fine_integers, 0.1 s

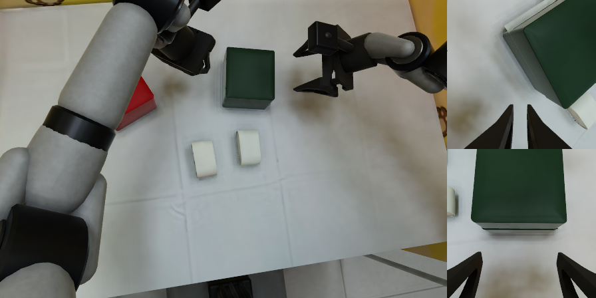R 466 -126 101, 9 61 -78, 99 -15 0, 69. L 491 64 97, -7 -46 -88, -60 -69 41, 12. Camera 262 121 627, 12 -14 -98, -12 -98 13
46607,-12606,10092,-19863,-17103,-6914,6933,49106,6422,9729,25159,-8649,1171,1201

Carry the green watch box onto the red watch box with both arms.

46599,-12604,10092,-19856,-17105,-6912,7014,49118,6216,9729,25157,-8698,1261,1173
